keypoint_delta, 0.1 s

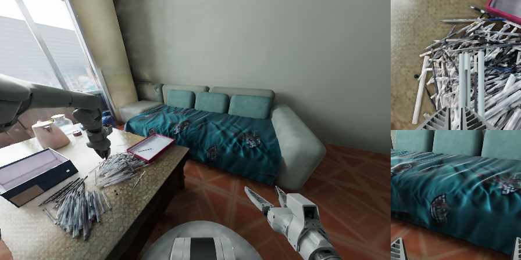R 280 459 297, 0 37 93, 100 0 0, 119. L -571 491 534, -29 94 18, 96 29 1, 12. Base. Camera 593, 0 49 87, 100 1 0

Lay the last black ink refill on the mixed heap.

R500500500500500500500500500 L505501497506503498497501499 B500500500
